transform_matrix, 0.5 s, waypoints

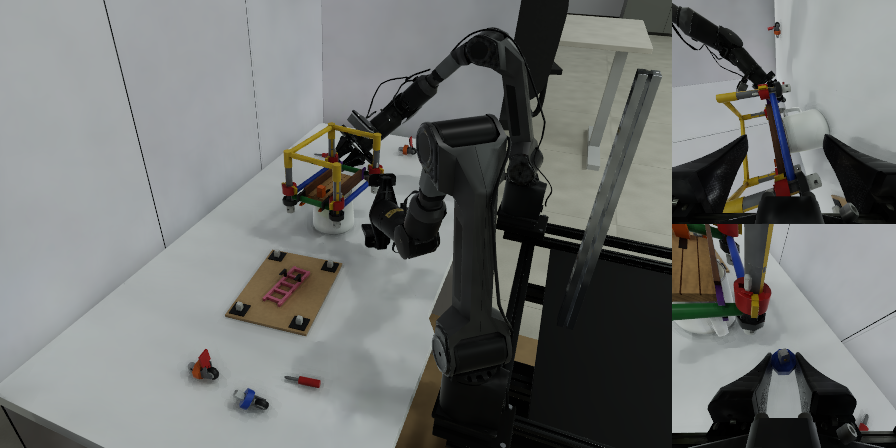R 436 -213 73, 57 61 -56, 82 -47 33, 28. L 273 -16 104, 66 -71 -22, -6 24 -97, 98. Camera -31 842 643, 34 -77 -55, -91 -41 0
right matrix: 0.063 0.821 0.567 0.436 0.640 -0.469 0.608 -0.213 0.766 0.325 -0.555 0.073; gripper: 0.028
left matrix: -0.745 -0.061 0.665 0.273 -0.658 0.239 -0.715 -0.016 -0.115 -0.969 -0.218 0.104; gripper: 0.098

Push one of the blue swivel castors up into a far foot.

right matrix: 0.215 0.876 0.431 0.413 0.402 -0.482 0.779 -0.200 0.890 0.006 -0.456 0.049; gripper: 0.017
left matrix: -0.745 -0.061 0.665 0.273 -0.658 0.238 -0.715 -0.016 -0.115 -0.969 -0.217 0.102; gripper: 0.100
